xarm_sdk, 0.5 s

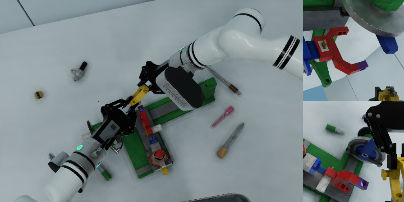R 392 -11 189, 10 53 -84, 77 49 40, 15. L 351 34 214, 63 -69 -36, 77 49 40, 12. Camera 112 49 1063, 26 -7 -96, -26 -97 0
right.set_servo_cartesian([392.3, -11.5, 189.4, 154.7, -21.2, 132.2])
right.set_gripper_position(199)
left.set_servo_cartesian([350.8, 33.5, 213.8, 131.5, 57.5, 79.0])
left.set_gripper_position(162)

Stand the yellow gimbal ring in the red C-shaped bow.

right.set_servo_cartesian([392.4, -10.5, 189.8, 154.6, -21.2, 132.4])
right.set_gripper_position(0)
left.set_servo_cartesian([350.7, 33.3, 213.9, 131.4, 57.5, 78.9])
left.set_gripper_position(301)
